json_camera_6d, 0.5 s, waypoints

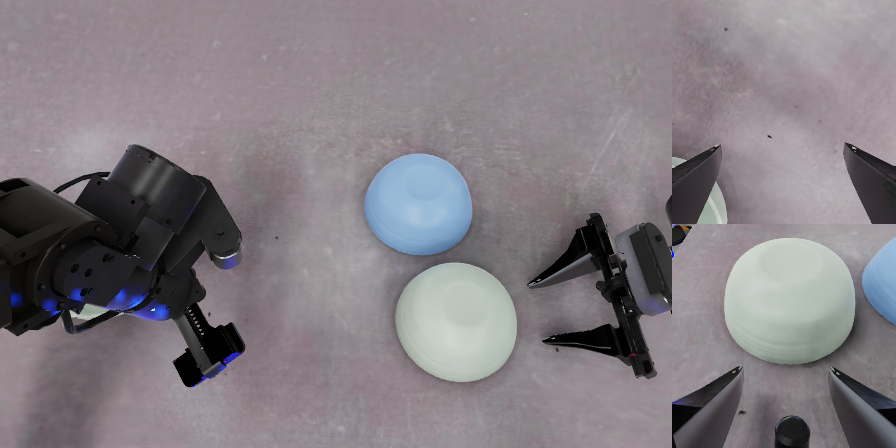R 227 95 605, -79 35 51, -5 -86 51, 61. L -134 81 562, 19 29 94, 54 77 -35, 88. Camera 604, 0 -49 -87
{"right": {"position": [0.227, 0.095, 0.605], "rotation": [-0.616, -0.374, -0.693, -0.049, -0.860, 0.508], "gripper": 0.061}, "left": {"position": [-0.134, 0.081, 0.562], "rotation": [0.819, -0.574, 0.008, 0.541, 0.765, -0.349], "gripper": 0.088}}

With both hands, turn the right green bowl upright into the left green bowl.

{"right": {"position": [0.227, 0.094, 0.604], "rotation": [-0.617, -0.375, -0.692, -0.048, -0.860, 0.508], "gripper": 0.060}, "left": {"position": [-0.019, 0.090, 0.586], "rotation": [0.658, -0.517, -0.547, 0.235, 0.831, -0.504], "gripper": 0.089}}
